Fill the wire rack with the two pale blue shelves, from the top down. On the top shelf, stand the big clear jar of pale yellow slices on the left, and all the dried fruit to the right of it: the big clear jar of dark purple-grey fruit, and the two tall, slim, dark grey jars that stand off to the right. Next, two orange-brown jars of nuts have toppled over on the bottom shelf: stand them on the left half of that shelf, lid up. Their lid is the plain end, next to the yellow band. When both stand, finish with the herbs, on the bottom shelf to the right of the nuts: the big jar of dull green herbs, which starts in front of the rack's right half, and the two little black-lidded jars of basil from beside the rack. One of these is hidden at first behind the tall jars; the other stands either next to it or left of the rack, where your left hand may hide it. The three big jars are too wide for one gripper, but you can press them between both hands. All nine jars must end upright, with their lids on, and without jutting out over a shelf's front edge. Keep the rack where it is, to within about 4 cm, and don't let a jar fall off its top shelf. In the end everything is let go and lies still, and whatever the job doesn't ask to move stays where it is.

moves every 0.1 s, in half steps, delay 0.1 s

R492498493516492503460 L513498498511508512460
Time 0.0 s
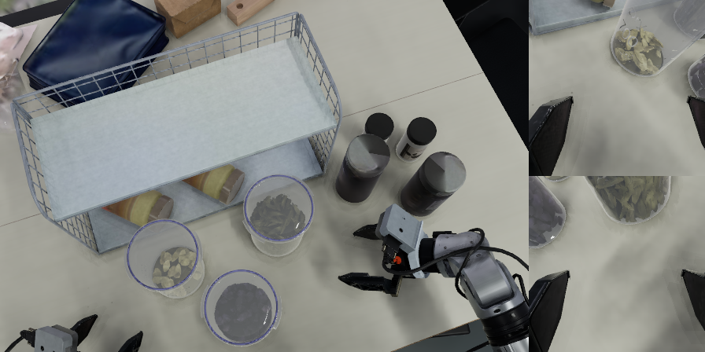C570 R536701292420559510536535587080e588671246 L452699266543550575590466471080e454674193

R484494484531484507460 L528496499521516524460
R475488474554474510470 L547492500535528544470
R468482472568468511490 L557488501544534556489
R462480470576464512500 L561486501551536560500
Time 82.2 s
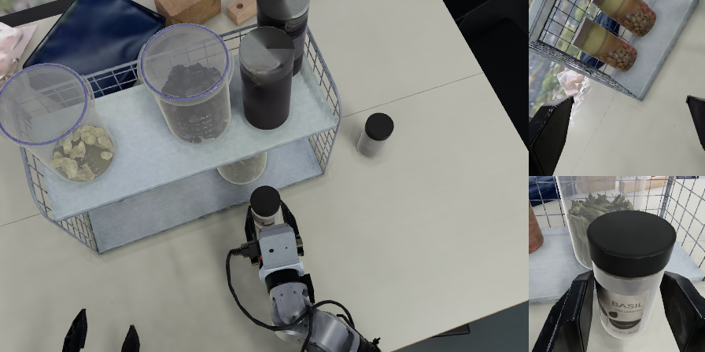C570 R504694312482525595598499519043e551691244 L452685268498523597558580483079e441639198

R466496488e483498511 Le500502500
R492496493e506498513 L501504498e500502500
R459496490501500503490 L501504498
R457494489e471494511 Le500502500
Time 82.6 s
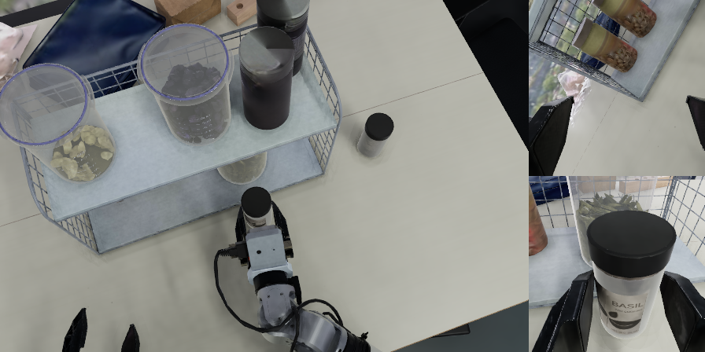C570 R500694312483525595598499518043e548691246 L452685268498522597557580483079e441639198

R457496491501502503490
R477496492e486496510 Le500500500
R483494494e493496513 Le499500502
R477494494
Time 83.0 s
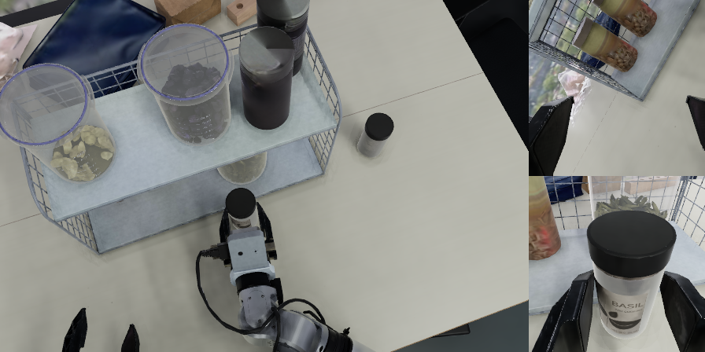C570 R495694311484525596599499517043e544690248 L452685268498523597558580483079e441639198

R479494495
R483494494
R489492494
R489492494
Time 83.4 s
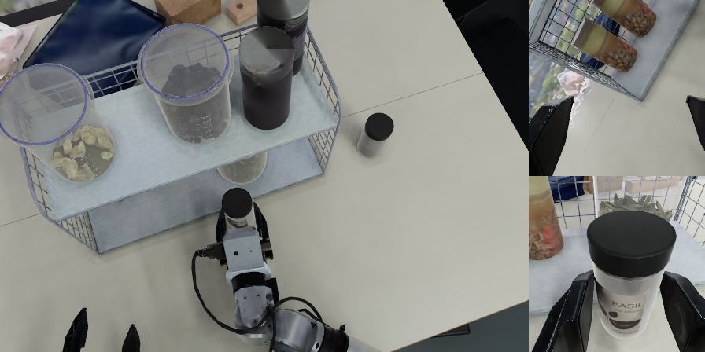C570 R494695311484525595599499517043e544689249 L453685268498523597558580483079e441639198

R489492494
R489490494
R491492495
R495494496
R496494499
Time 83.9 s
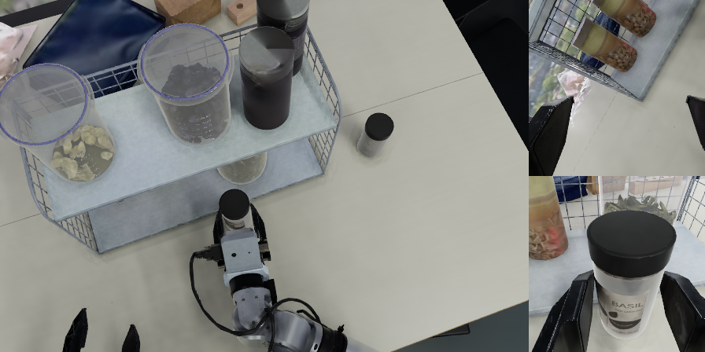C570 R492694310483525595598500518043e543689249 L453685268498523597558580483079e441639198

R500496500
hold
hold
hold
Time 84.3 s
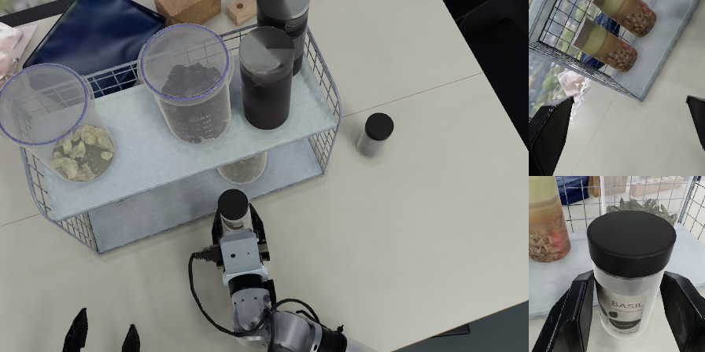C570 R492694310482524595598500518043e543689249 L453685268498523597558580483079e441639198

hold
Re501498504 Le500500500
Re504496512 Le500502500
Re505496517 Le500502500
Re507494517 Le500500500
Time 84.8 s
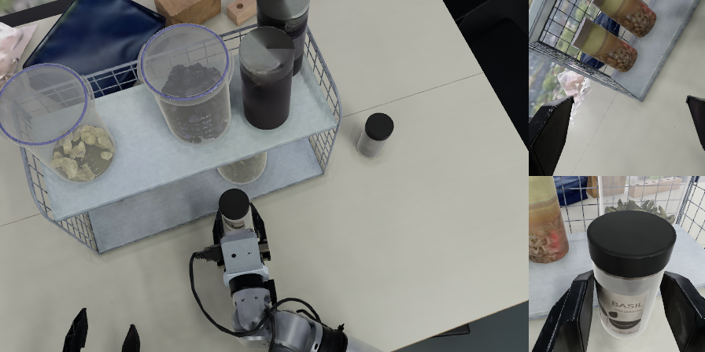C570 R492693310483523596598500518043e543689250 L453685268498523597558580483079e441639198

R470504513498508499490
R471504515499508497490e465484521 Le500502500
R484506509499506497490e481488519 Le500502500
R509506505e506494519 Le500500500
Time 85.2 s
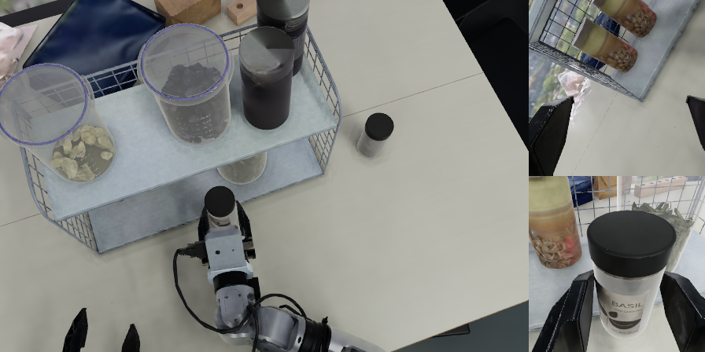C570 R489693312486524596599500515043e538687253 L453685268498523597558580483079e441639198

R475504517500508500490
R472500518500508500490e465480520 Le500502500
R481504510e477484517 Le500502500
R493508538499514497490
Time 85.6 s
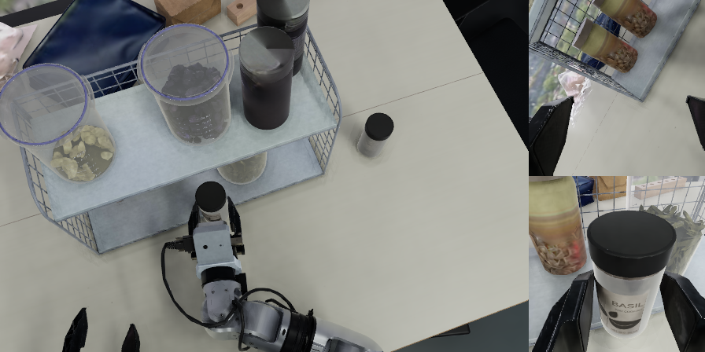C570 R485693314488524596599500512043e533683256 L453685268498523597558580482079e441639198

R473508565501520498490
R478522562499520497490
R500540542497516497490
R519532526499512496490
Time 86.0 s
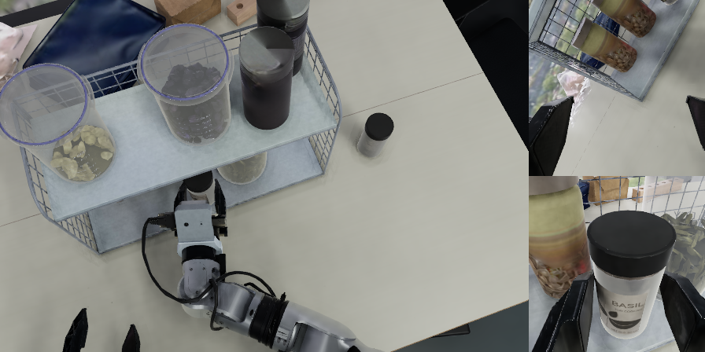C570 R480696322497525597600500503043e525677259 L453685268498523597558580483079e441639198

R510508514503506499490
R507498509
R506496506
R504496506
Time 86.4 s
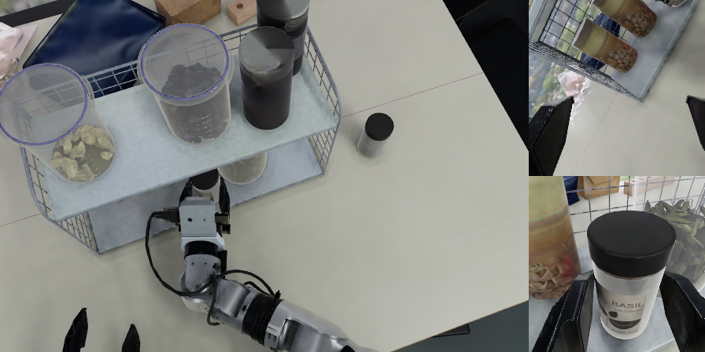C570 R481698323498524597600501502043e523676259 L453685268498523597558580483079e441639198

R504496506
R504496506
R501498503
hold
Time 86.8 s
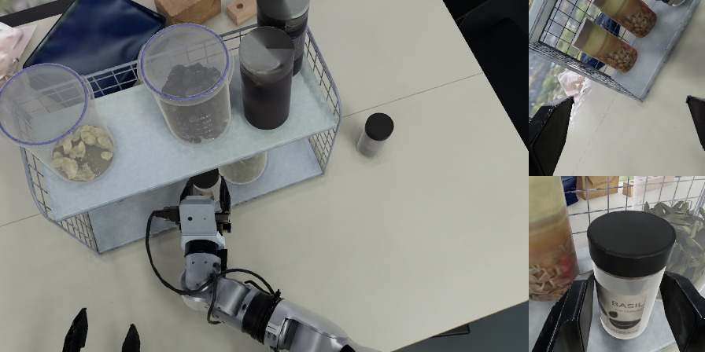C570 R481698324499524597600500501043e523675259 L453685268498523597558580483079e441639198

hold
hold
hold
R500498500500500500514
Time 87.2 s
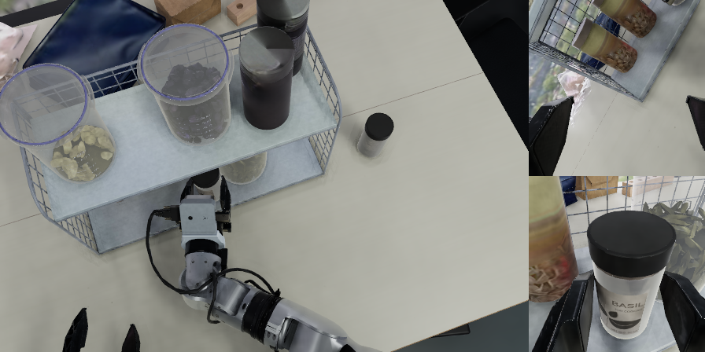C570 R481698324499524597600500501043e523675259 L453685268498523597558580483079e441639198

R500498500500500500512
R500498500500500500508
hold
hold
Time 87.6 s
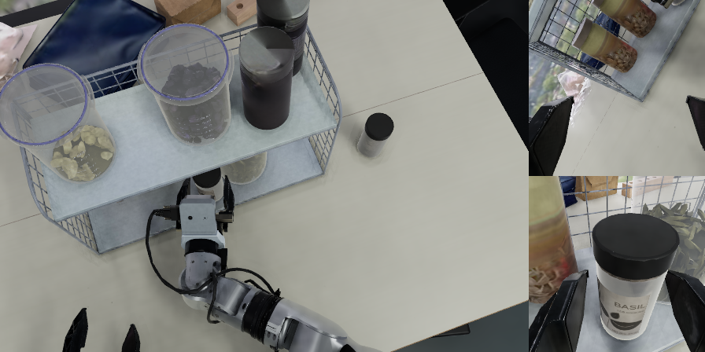C570 R481697324499524597600500501053e523676259 L453685268498523597558580483079e441639198

hold
R500498477
R500498477e513516492 Le500502500
R499496485e511510500 Le500500500
R499496497e504500506 Le500500500
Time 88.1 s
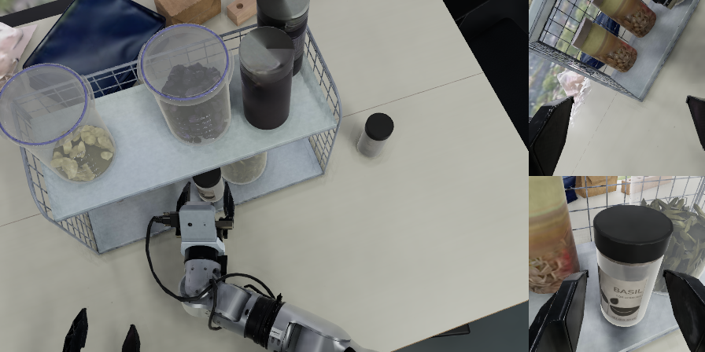C570 R481697321499524597600499501053e524677258 L453685268498523597558580483079e441639198

R499498474
R499496474e512512496 Le500500500
R498496482e510506501 Le500500500
R521498469500498500500
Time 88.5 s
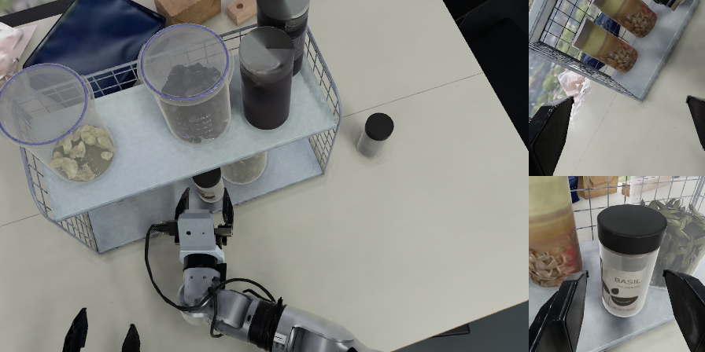C570 R481696318499523597600499501053e528679258 L453685268498522597558580483079e441639198

R540496446
R567494460501492503500
R582490489501490503500
R606492518501490503500
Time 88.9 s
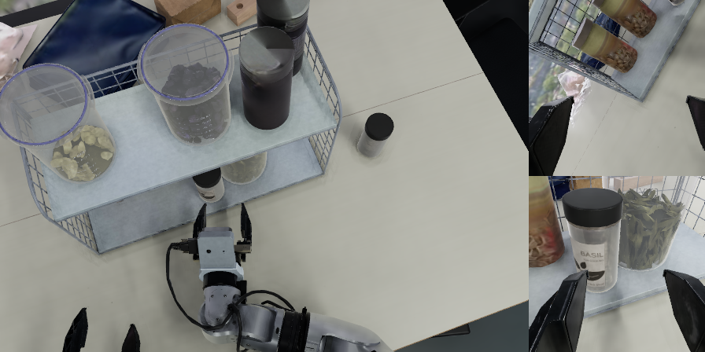C570 R491697313498523597600498502053e538684258 L453685268498522597558580483079e441639198

R612496525498490506500e618510491
R619496529497490508500e620498483
R631492538500494506500
R630490542502492507500
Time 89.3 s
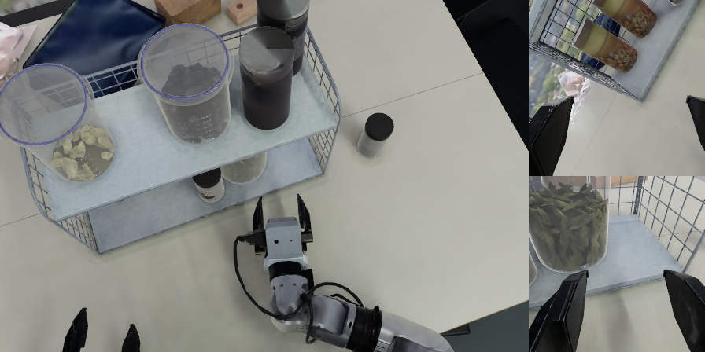C570 R512698317492525597600497509053e560685257 L453685268498522597558580483079e441639198

R630490542501492509500
R631490551502496507500
R621488553501496509500
R611488552504498508500
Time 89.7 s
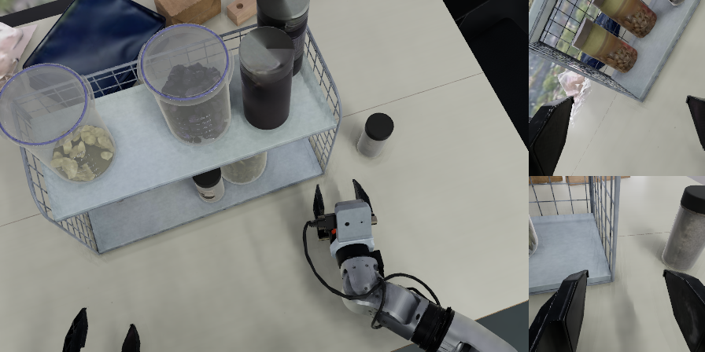C570 R536699324484526595599499517053e579677253 L453685268498522597558580483079e441639198

R604490547502500505500
R580488539
R566490530
R545490518504506501500
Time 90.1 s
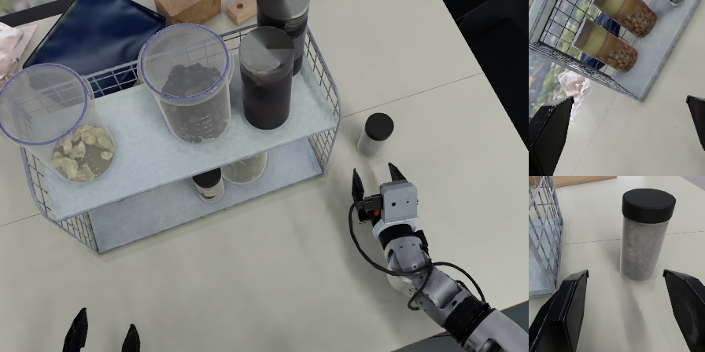C570 R548699330481526595598502519053e584672252 L453685268498522597558580483079e441639198

R534490512504506499500
R525490509504506499500
R525490509503506499500
R525490509503506499500
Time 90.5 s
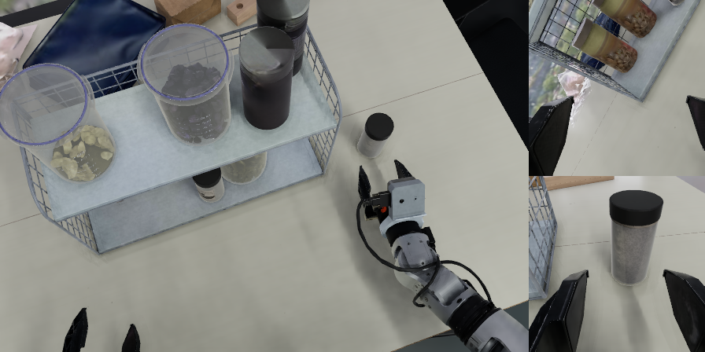C570 R549699331481525595598502519053e585672252 L453685268498522597558580483079e441639198

R523490508503506499500
R519494507
R511496504
R506498502
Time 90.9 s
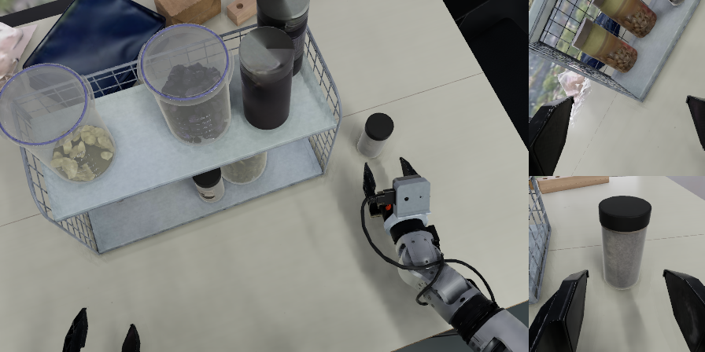C570 R552698332483524595599501517053e585672252 L453685268498522597558580483079e441639198

hold
hold
hold
R496504522500500500513
R491510543500500500513
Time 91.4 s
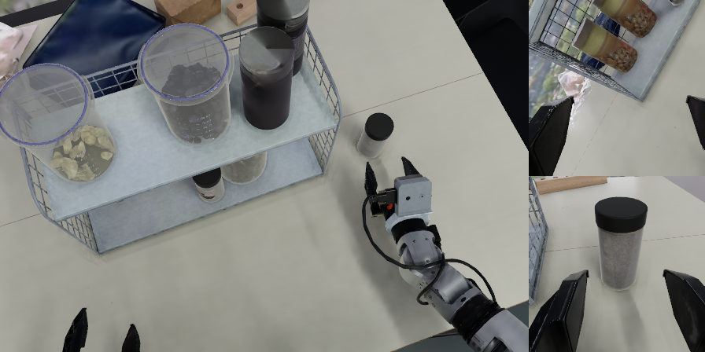C570 R552698333484524596599501517059e583672254 L453685268498522597558580483079e441639198

R487516561500500500507
R489528562
R493524550
R494524536495498496500
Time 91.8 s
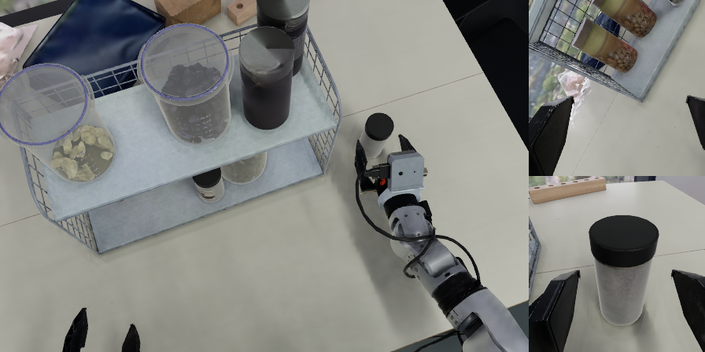C570 R550699344484523596599503516065e578674259 L453685268498523597558580483079e441639198

R497516516
R494510506
R490504499
R490502499
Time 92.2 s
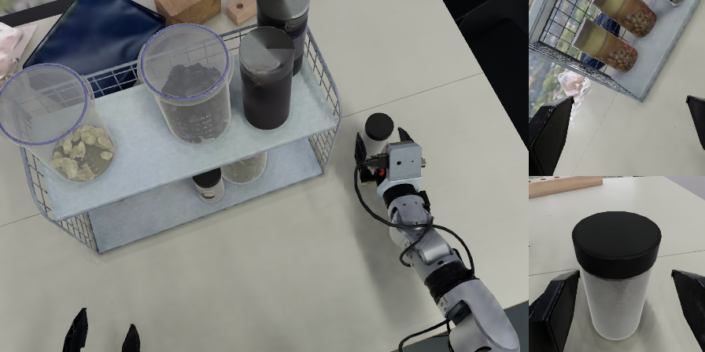C570 R551701346485524596599502515065e575675262 L453685268498523597558580483079e441639198

R487500500
R487502500
R489500500
R494500500
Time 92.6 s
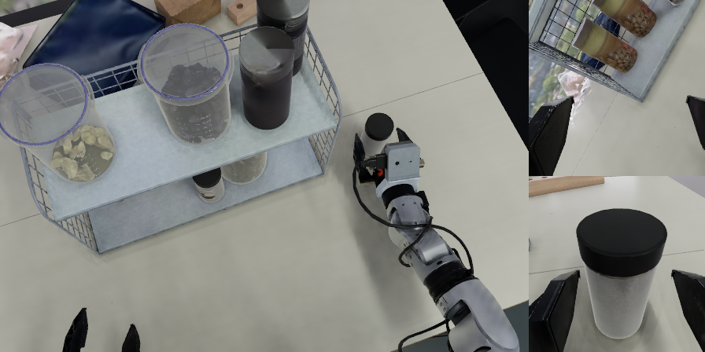C570 R550701346484525596599502517065e575675262 L453685268498523597558580483079e441639198

hold
hold
hold
R500498500500500500465
R500498500500500500465
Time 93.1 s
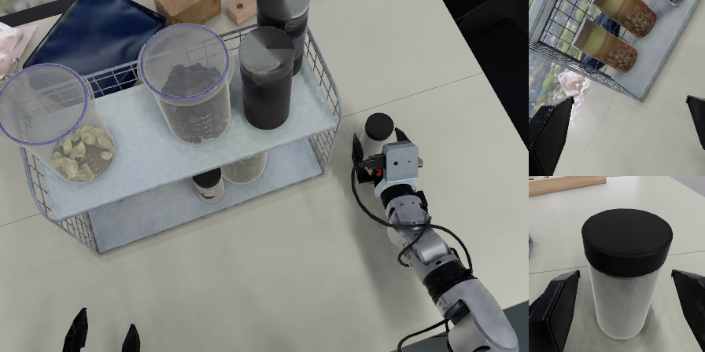C570 R549701346483525595599501517052e575675262 L453685268498523597558580483079e441639198

R500500500500500500479
R500500500502500501489
R502498501502500501489
R502500501500500500489
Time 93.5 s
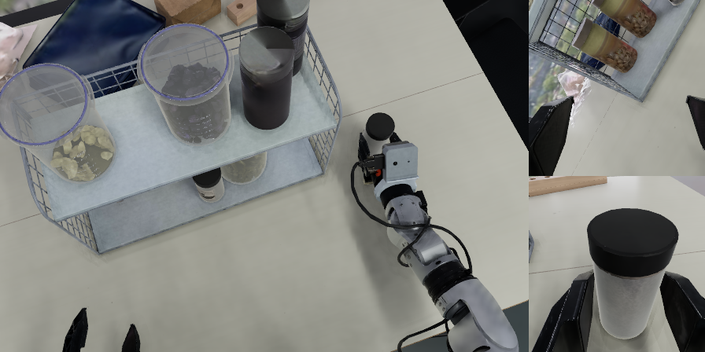C570 R549701346483525595599502517043e575675262 L453685268498523597558580483079e441639198

hold
hold
R497478480
R491458459
R463464419
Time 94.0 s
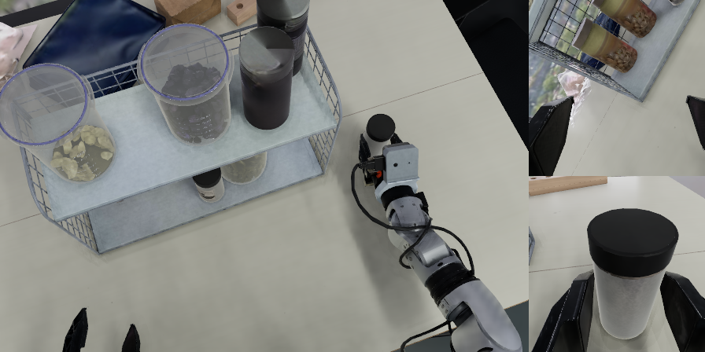C570 R550699342484526595599499517043e577674260 L453685268498523597558580483079e441639198

R437474397
R413480399502496505490
R400478416504496501490
R396480440
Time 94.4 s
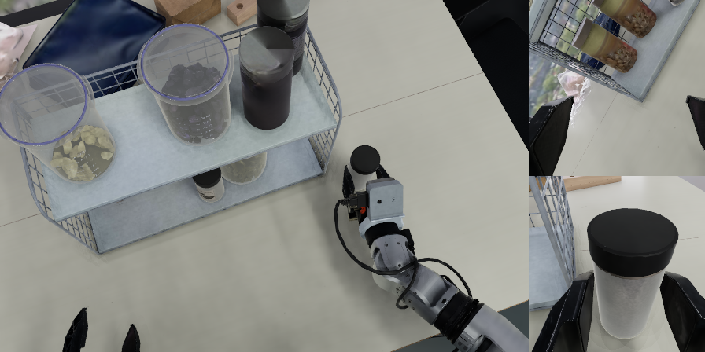C570 R537696326483525595598502517043e580675255 L453685268498523597558580483079e441639198

R400486454
R424492475
R443498488
R472502496
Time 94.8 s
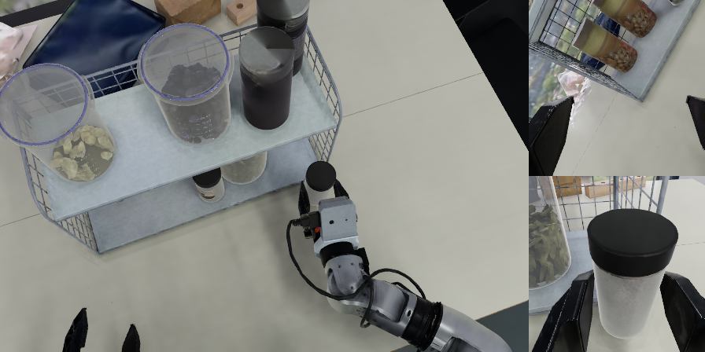C570 R522693321481524595598502519043e574679257 L453685268498523597558580483079e441639198

R488504498
R497504497
R497500497
R497500497
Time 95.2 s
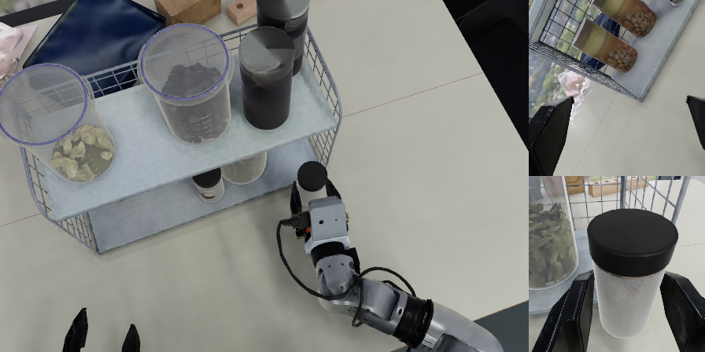C570 R521694321482525595598501518043e572680258 L453685268498523597558580483079e441639198

R497500497
R497498497
hold
hold
hold
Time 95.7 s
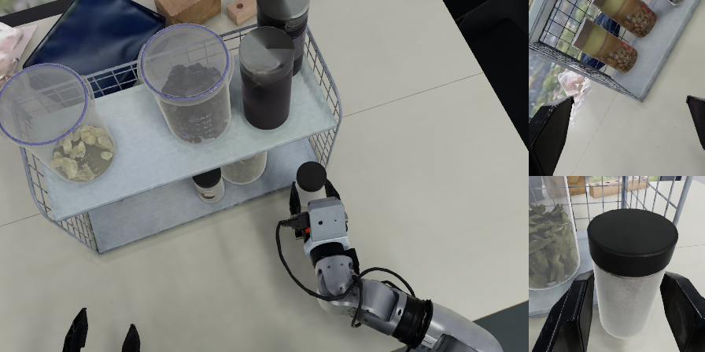C570 R521693321482525595598501519043e571680258 L453685268498523597558580483079e441639198

hold
R483502524
R467500550
R467506575
R479516584
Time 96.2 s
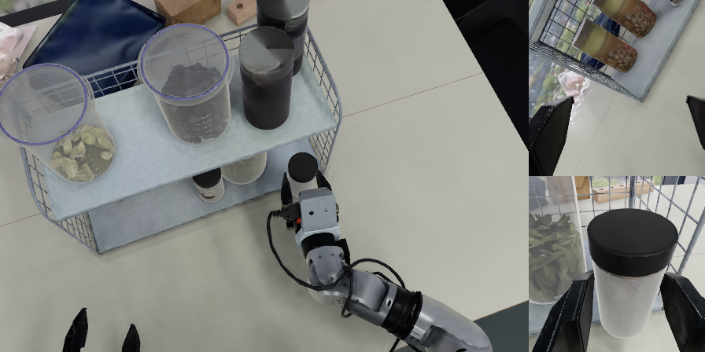C570 R515693328481523595598501520043e566680261 L453685268498523597558580483079e441639198

R494528564
R504532542
R505518521
R504500512
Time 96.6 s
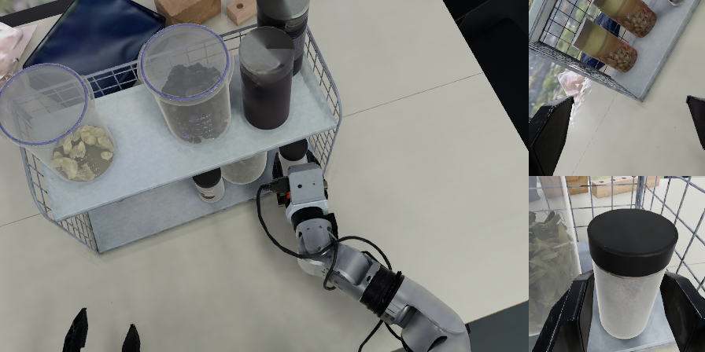C570 R514698335482526595598501518043e561680265 L453685268498523597558580483079e441639198

R502496505
R501496504
R501496504
R501496504
R501496504
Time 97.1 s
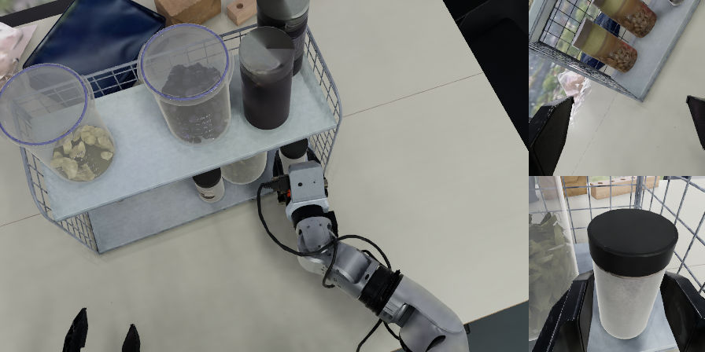C570 R514698336482525595598501518043e560680265 L453685268498523597558580483079e441639198

R501498503
hold
hold
hold
R499498502502498501514
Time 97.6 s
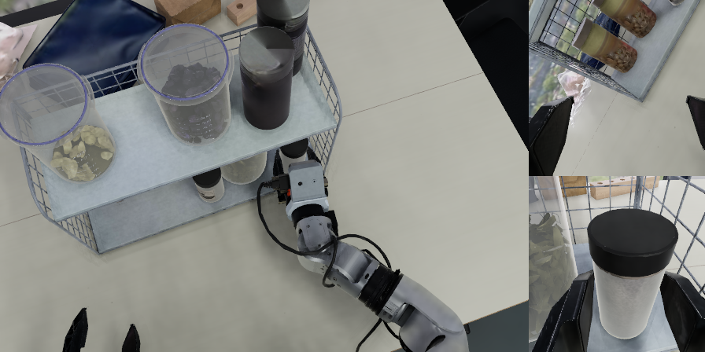C570 R515698336482525595598500518043e560680265 L453685268498523597558580483079e441639198

R500498500500498500512
R500498500500500500508
hold
hold
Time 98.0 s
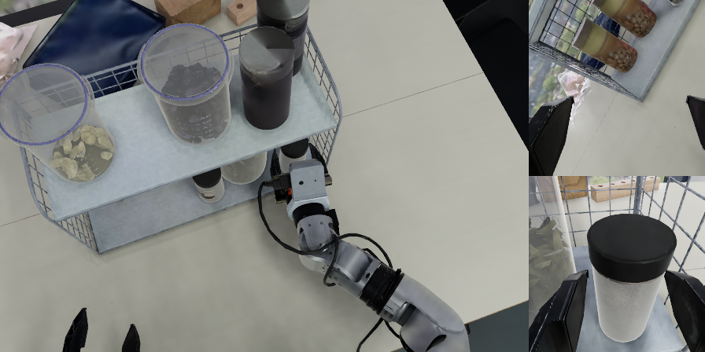C570 R515697337482524595598501519053e561680265 L453685268498523597558580483079e441639198

hold
R502498475
R507496451
R515490421
R523484404
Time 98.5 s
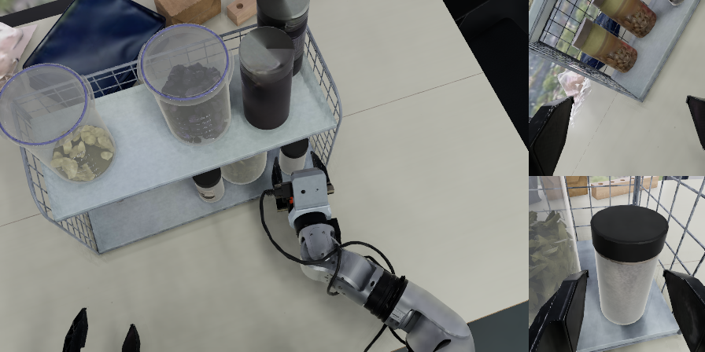C570 R516697330482525595598501518053e565680262 L453685268498523597558580483079e441639198

R530476404
R533468412
R530474434
R522480450
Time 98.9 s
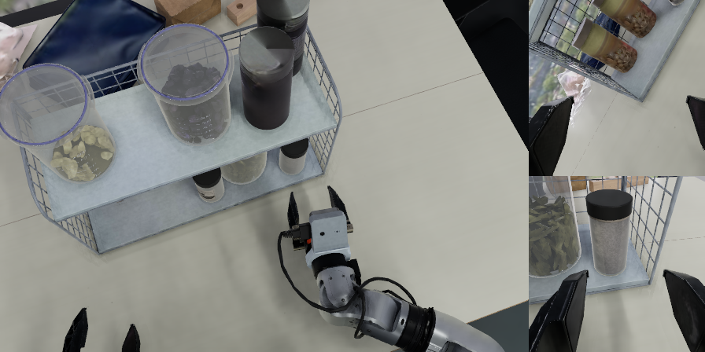C570 R523693315482525595598501519053e574680255 L453685268498523597558580483079e441639198

R511490474
R507496487
R504502495
R506506496
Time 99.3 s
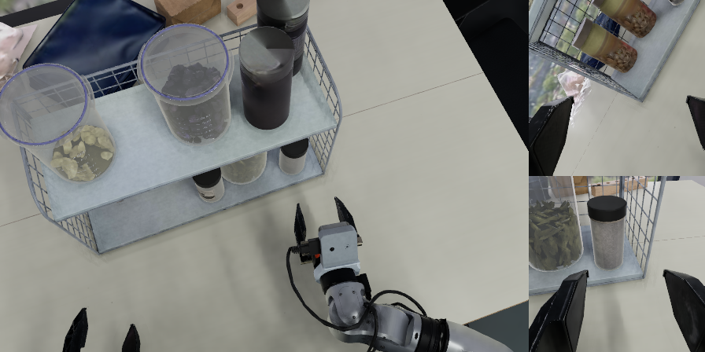C570 R523691312481524595598502520053e577679253 L453685268498523597558580483079e441639198

R506506496
R506506496
R503504497
hold
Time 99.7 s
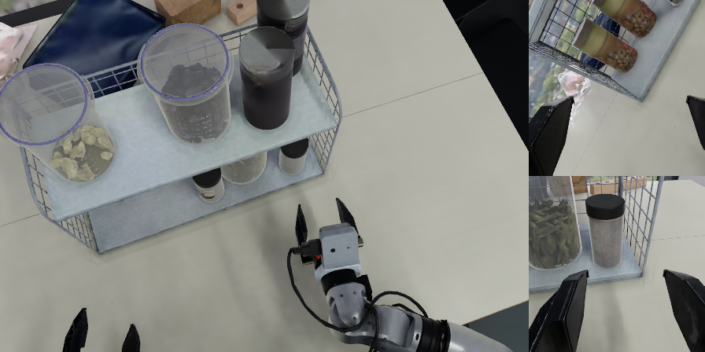C570 R524691312481524595598501519053e577679253 L453685268498523597558580483079e441639198

hold
hold
hold
hold
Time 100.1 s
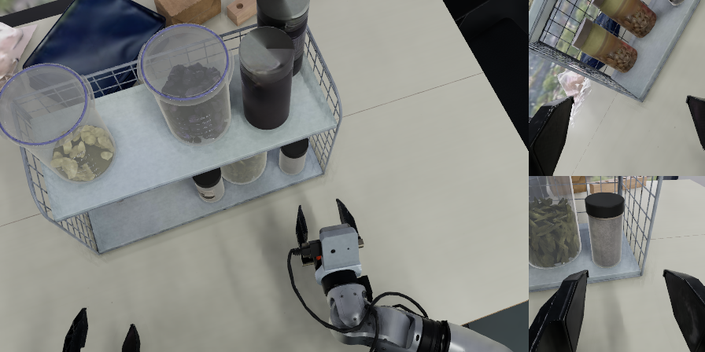C570 R524692311481525595598501519053e577679252 L453685268498523597558580483079e441639198

hold
hold
hold
hold
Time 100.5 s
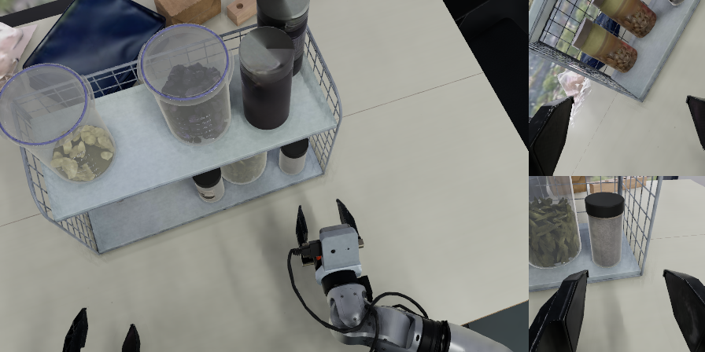C570 R524692311481525595598501519053e577679252 L453685268498523597558580483079e441639198

hold
hold
hold
hold
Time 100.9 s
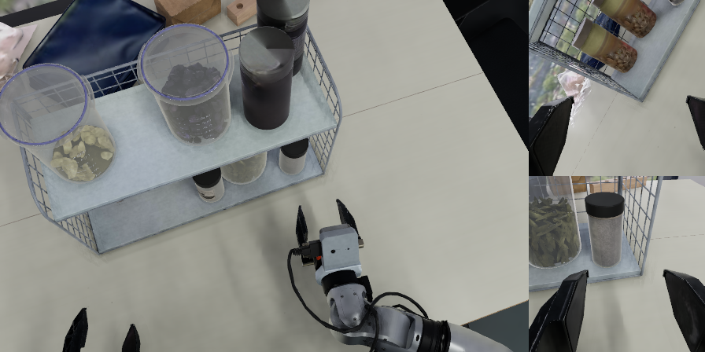C570 R524692311481525595598501519053e577679252 L453685268498523597558580483079e441639198

done
